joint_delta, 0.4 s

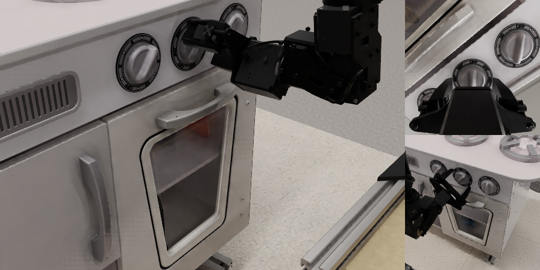R joints 22 36 64 23 -95 -140, 298 50 329, 100 -1 -6, 4 78 62, 54. Camera -29 448 510, 56 -66 -49, -76 -65 0

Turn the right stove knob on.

R326497557330457617501
